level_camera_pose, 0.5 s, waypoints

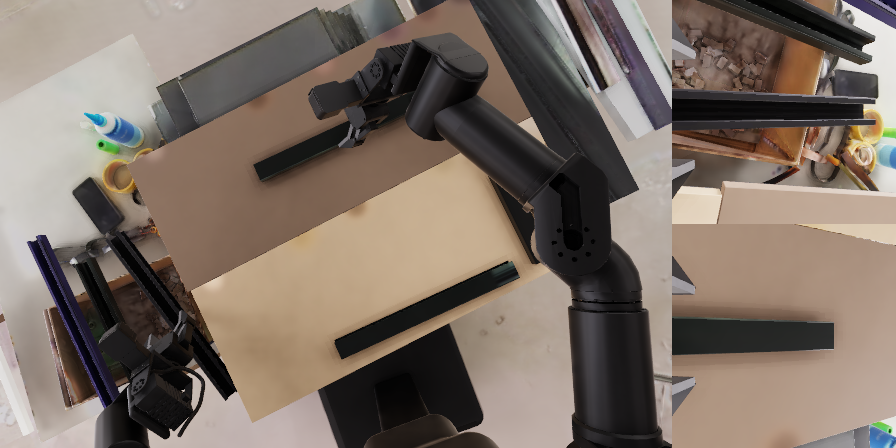R -16 818 222, -46 86 -20, -42 -1 91, 61. L -369 884 -179, -31 87 39, 78 0 62, 73. Camera 919, -3 100 4, 100 3 0
R496705306454586480458499591061 L408721205469587539578500562073

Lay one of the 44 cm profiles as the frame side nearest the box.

R483703297423559474477513596062 L408721205469587539578500562074
